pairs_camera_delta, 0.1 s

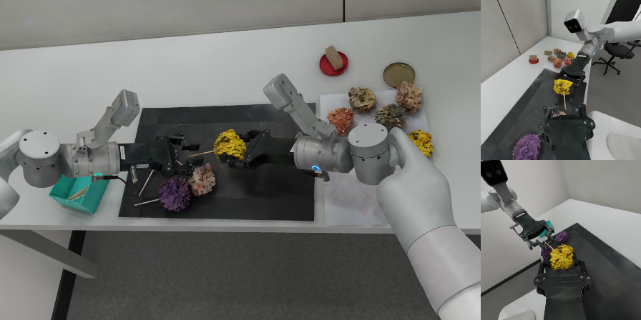R -11 -22 854, -84 -6 54, 45 -65 62, 51. L -86 -12 844, 92 -6 39, 29 77 -57, 27. Camera 853, -19 -44 -88

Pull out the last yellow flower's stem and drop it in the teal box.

R: position x=+0 y=+0 z=+0 grip=-41 | L: position x=+0 y=+2 z=+2 rotation rx=-0.2 ry=-0.3 rz=+0.1 grip=+1
